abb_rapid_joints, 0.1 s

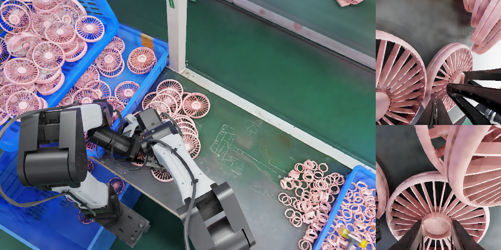R joints 61 125 92 -56 -3 39, 195 156 24, -3 4 -100, 37 -93 -5, 26. L joints 38 95 35 -52 42 29, 183 209 30, 19 -70 -69, 21 -66 72, 3. Camera 49 -15 868, 32 20 -93, 53 -85 0
T_ROB_R: MoveAbsJ [60.6,124.8,92.2,-56.0,-2.8,39.3], vmax, fine, tool0;
T_ROB_R: g_MoveTo 25.8;
T_ROB_L: MoveAbsJ [37.6,94.7,35.1,-51.8,42.1,28.6], vmax, fine, tool0;
T_ROB_L: g_MoveTo 2.7;

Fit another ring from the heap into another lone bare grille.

T_ROB_R: MoveAbsJ [62.2,120.2,87.4,-54.6,-2.1,40.9], vmax, fine, tool0;
T_ROB_R: g_MoveTo 19.8;
T_ROB_L: MoveAbsJ [40.9,89.2,42.6,-66.6,40.5,32.9], vmax, fine, tool0;
T_ROB_L: g_MoveTo 2.4;
